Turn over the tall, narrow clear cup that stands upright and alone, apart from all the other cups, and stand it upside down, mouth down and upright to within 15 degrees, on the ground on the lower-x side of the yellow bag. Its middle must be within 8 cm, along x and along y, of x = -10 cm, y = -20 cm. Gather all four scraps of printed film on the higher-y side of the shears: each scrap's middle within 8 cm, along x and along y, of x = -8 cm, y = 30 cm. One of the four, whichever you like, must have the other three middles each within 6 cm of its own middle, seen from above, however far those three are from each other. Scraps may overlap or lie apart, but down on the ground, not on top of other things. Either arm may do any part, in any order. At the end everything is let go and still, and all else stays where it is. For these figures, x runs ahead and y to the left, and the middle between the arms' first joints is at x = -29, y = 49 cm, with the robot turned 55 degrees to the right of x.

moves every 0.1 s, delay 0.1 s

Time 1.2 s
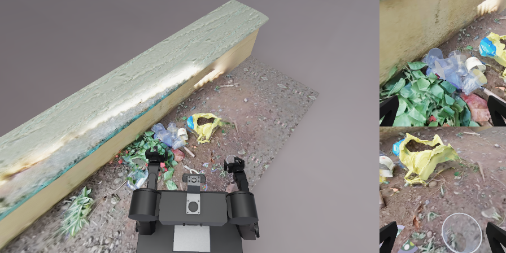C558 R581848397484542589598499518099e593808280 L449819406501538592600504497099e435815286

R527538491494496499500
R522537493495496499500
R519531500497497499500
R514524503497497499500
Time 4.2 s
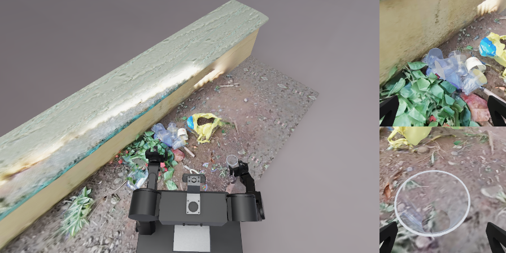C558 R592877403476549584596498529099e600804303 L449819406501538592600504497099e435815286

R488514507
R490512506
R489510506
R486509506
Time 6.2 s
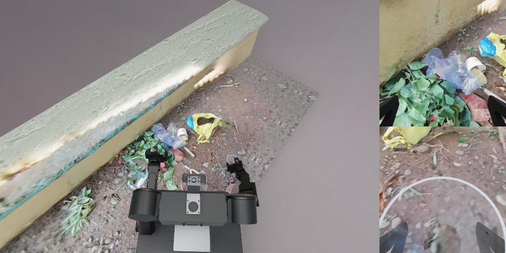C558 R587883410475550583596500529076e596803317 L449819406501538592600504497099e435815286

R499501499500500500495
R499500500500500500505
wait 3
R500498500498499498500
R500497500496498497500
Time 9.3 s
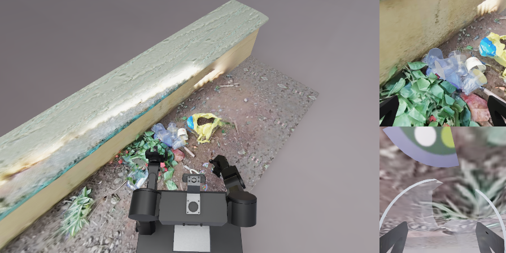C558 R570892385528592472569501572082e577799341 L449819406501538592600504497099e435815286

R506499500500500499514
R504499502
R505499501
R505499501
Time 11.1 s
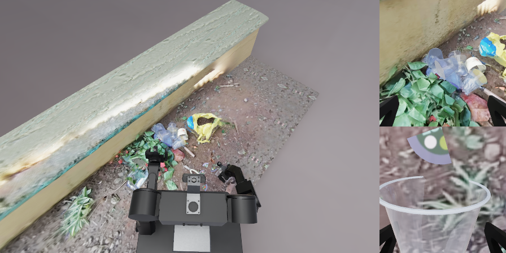C558 R572892384477595521568500573096e598802314 L449819406501538592600504497099e435815286

R515503489510501512500
R514503489511501512500
R514505488510501512500
R515509483509501512500
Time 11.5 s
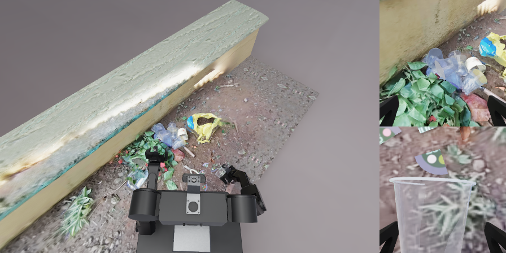C558 R572890385457581541568499573096e603801310 L449819406501538592600504497099e435815286

R516510483509501511500
R516510483507501510500
R515510483506501509500
R515508488505501507500
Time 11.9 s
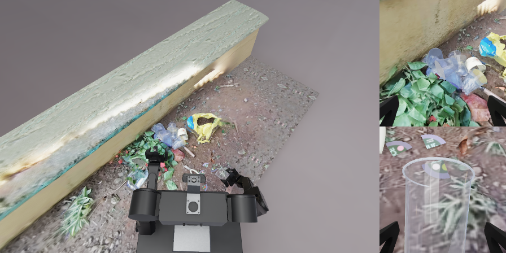C558 R574891381443564552568500573096e604800310 L449819406501538592600504497099e435815286

R514507491504501506500
R512503499503501502500
R508502503
R503500502
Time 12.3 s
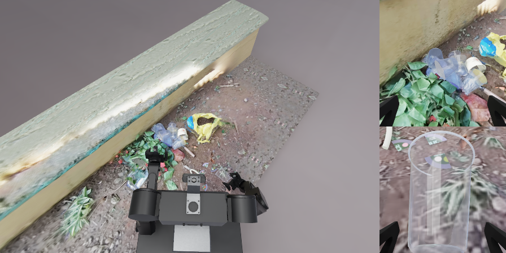C558 R577893378441559555568501573096e604799311 L449819406501538592600504497099e435815286

R501499503
R502499503
R502499503
R501499503
R501499502
hold
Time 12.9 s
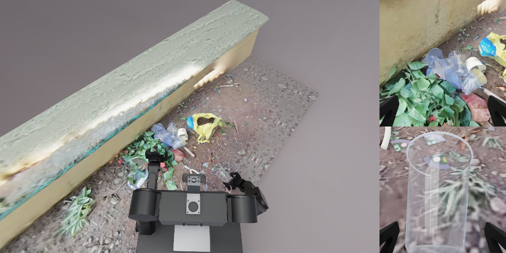C558 R578893379441559555569500573096e604799312 L449819406501538592600504497099e435815286

hold
R498500498500500500495
R496500495500500500495
R496500495500500501490
R497500495500500501490
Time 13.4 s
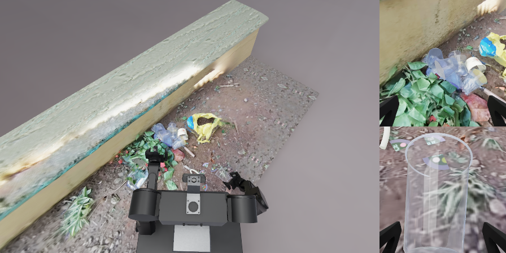C558 R577892380441559555568499573088e604799312 L449819406501538592600504497099e435815286

R500503493499501500490
R500502493499501501490
R499502493499501501490
R500503492499501501490
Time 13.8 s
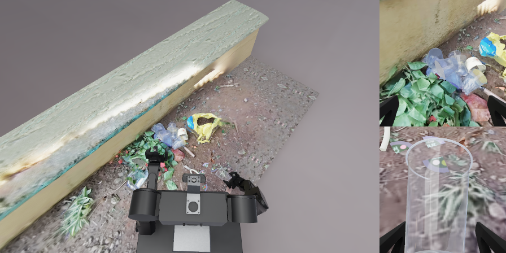C558 R577892380441559556568499573071e604799311 L449819406501538592600504497099e435815286

R500502494499501501490
R501501497500500500490
R500500500500500500490
R500500499500500500490
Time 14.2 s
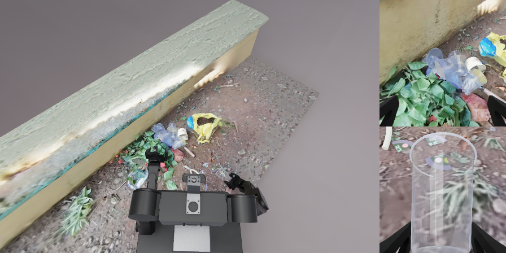C558 R577893378441559556569500573062e604800311 L449819406501538592600504497099e435815286

R501500499500500500490
R500500499500500500505
hold
R501496500
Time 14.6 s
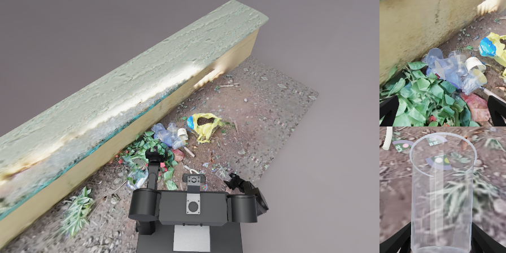C558 R576893378441559555569500573061e605800310 L449819406501538592600504497099e435815286

R501492500
R502484500
R503479501
R502484502
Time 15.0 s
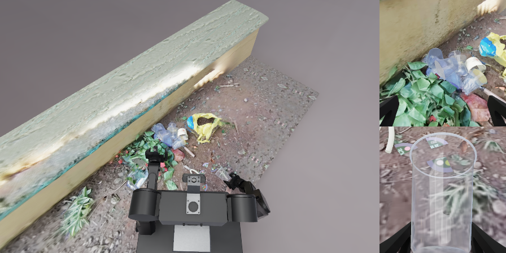C558 R577889377442560555569501572061e606799306 L449819406501538592600504497099e435815286

R500492504
R499498503
R500499502
R500499502
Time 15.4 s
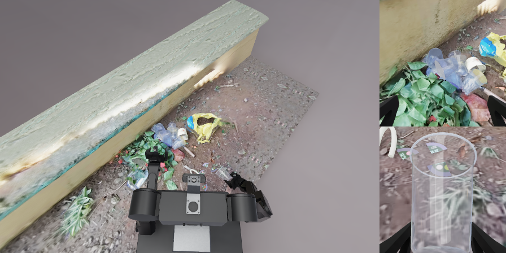C558 R577887378441559556569500573061e608799304 L449819406501538592600504497099e435815286

R500499502
R500499502
R500499502
R500499502
hold
R500497501500498498500
R500495501501497495500
R500489505504493491500
R500487504504489487500
R500489506504488485500
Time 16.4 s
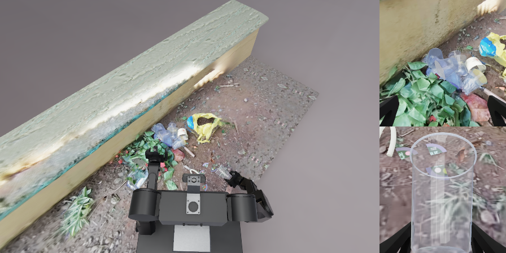C558 R577884380444565552562491578061e610797303 L449819406501538592600504497099e435815286

R498489510505487485500
R495491515505487486500
R496490522506487485500
R497486530507487485500
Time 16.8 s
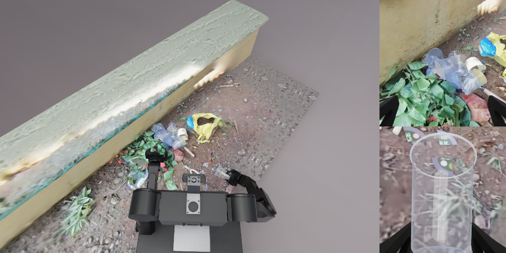C558 R576883382451574546544476587061e612795306 L449819406501538592600504497099e435815286

R497486529507487485500
R498489526506488485500
R498490524506488485500
R498490525506488485500
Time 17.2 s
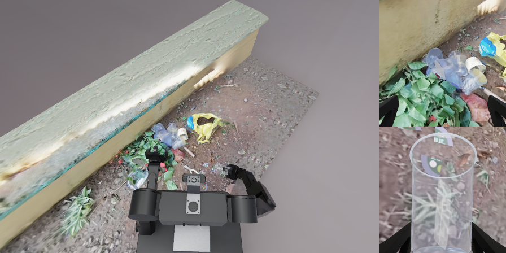C558 R576880391461581543521462590061e612793314 L449819406501538592600504497099e435815286

R497489526506488485500
R496489526505487485500
R494490526505487485500
R493490526506488485500
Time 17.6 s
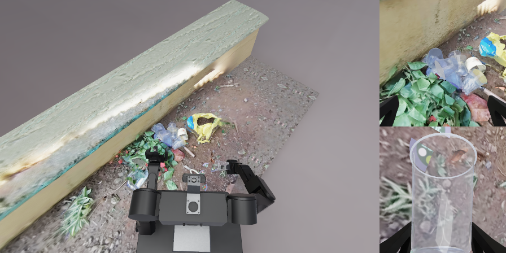C558 R578878400473587542496455589061e611790322 L449819406501538592600504497099e435815286

R490491525505488486500
R485492524505487487500
R485492526505487487500
R488493524505487486500
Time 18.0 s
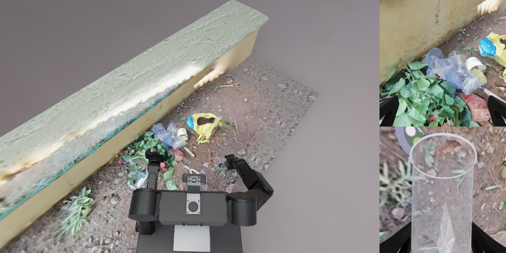C558 R576875409484588544471453583061e609787331 L449819406501538592600504497099e435815286

R491494524505488485500
R492494523504488485500
R491493524504487486500
R491492525505487486500
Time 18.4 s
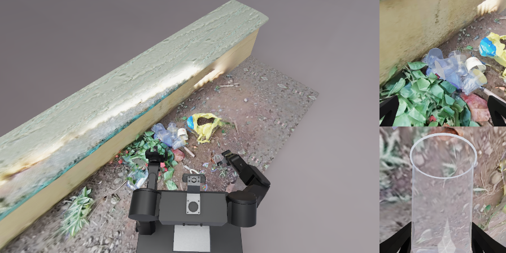C558 R576873417496588548447458574061e605784340 L449819406501538592600504497099e435815286

R492493524505488485500
R491494524505488485500
R490493525505488485500
R491493525505488485500
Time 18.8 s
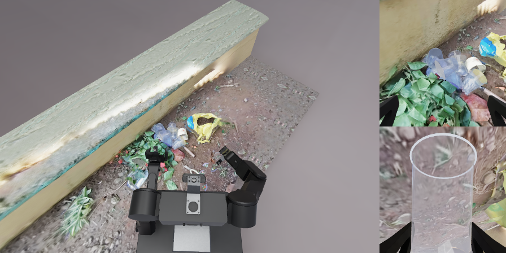C558 R575871425507585553427468561061e599781347 L449819406501538592600504497099e435815286

R493493525505488485500
R494498523504488485500
R494502522504488484500
R495507518504490486500
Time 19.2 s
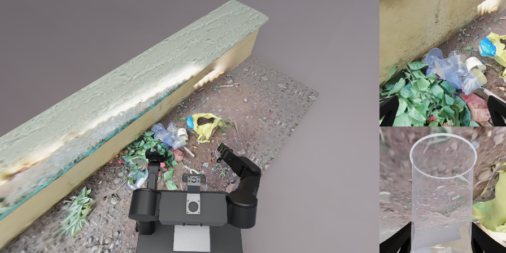C558 R575870433515579560412483545061e591780354 L449819406501538592600504497099e435815286

R496510514503492489500
R500509511502494491500
R502505510502496492500
R501502510503497494500
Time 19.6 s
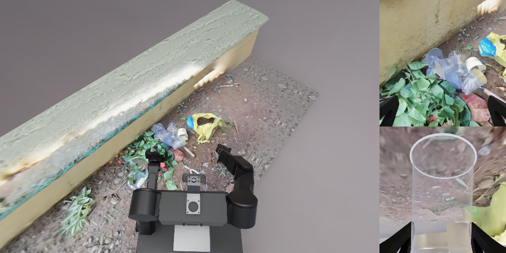C558 R574875436519575563407493537061e582781358 L449819406501538592600504497099e435815286

R498502509502497496500
R496503508501497496500
R496503508502497495500
R496502508502497496500
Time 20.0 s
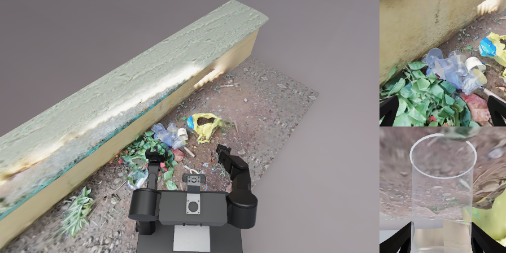C558 R575877437520573565406497533061e576782359 L449819406501538592600504497099e435815286

R497500506501498497500
R500498504
R499497504
R496497504
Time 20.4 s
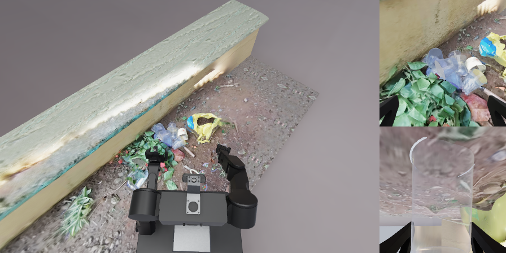C558 R575878438521572566405499532061e572783360 L449819406501538592600504497099e435815286

R496497504
R495497504
R495497504
R495497503
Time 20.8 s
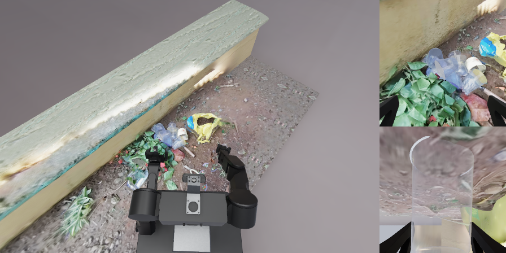C558 R575878438521572566405499532061e572782360 L449819406501538592600504497099e435815286

R497498502
hold
hold
hold
R500500500500500500536
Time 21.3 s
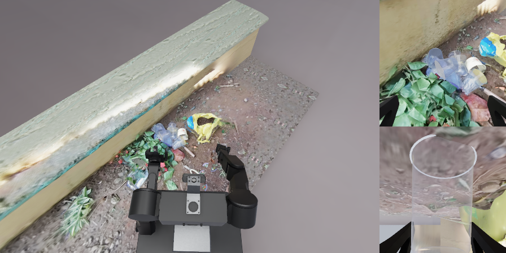C558 R574877439521572566405499531061e572782360 L449819406501538592600504497099e435815286

R500500501500500500536
R500499501500500500524
R499500500500500500506
hold
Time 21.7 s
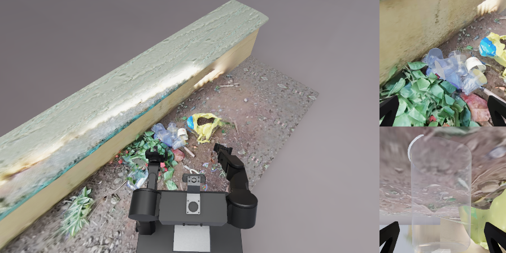C558 R574877439521572566405499531095e572782360 L449819406501538592600504497099e435815286

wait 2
R499496497
R499491495
R497480490
R501471485
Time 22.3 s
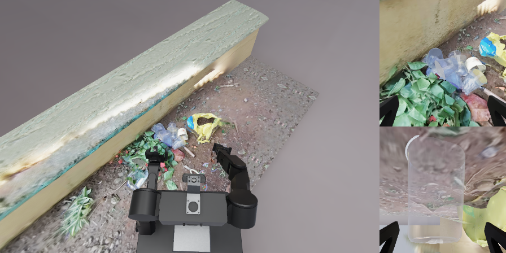C558 R572875438522572566405500532096e576781359 L449819406501538592600504497099e435815286

R497469486501499503495
R489472489501498504495
R488482495501498504490
R493492499501499503490
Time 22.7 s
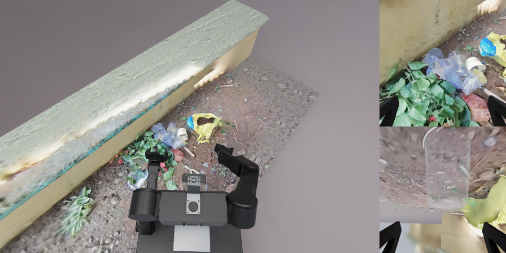C558 R570864432521572567405500530088e591778356 L449819406501538592600504497099e435815286

R505498500500501501490
R509499499499502500493
R509499499
R509499500
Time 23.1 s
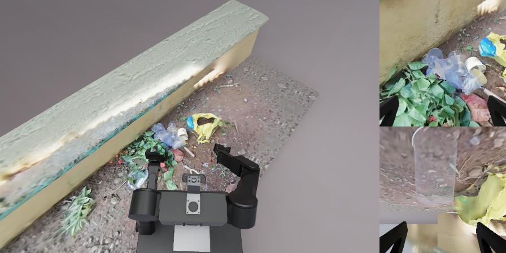C558 R570864432520572567405499530076e591777356 L449819406501538592600504497099e435815286

R508499501
R506499501
R502499500
hold
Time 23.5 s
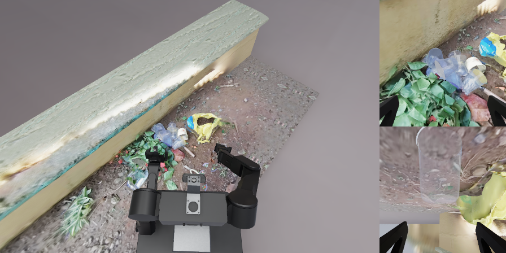C558 R571863433521572566405499531076e592777356 L449819406501538592600504497099e435815286

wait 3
R500501499500500501500e501501499
R497503498499501503500e500501499
R494507496498502505500e498502499
R487510494498501507500e496503499
R482513493497502509500e494505499
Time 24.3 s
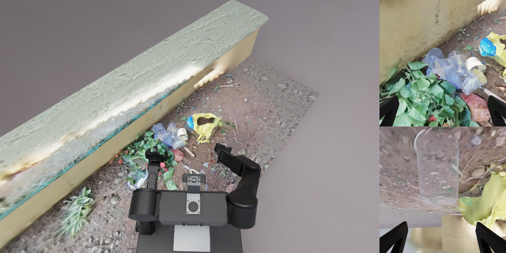C558 R570865432518574564406493534076e592777356 L449819406501538592600504497099e435815286

R477516491496503512500e492506499
R471517490495504515500e490507500
R463517488495504516500e488509500
R458518487495505518500e486510499
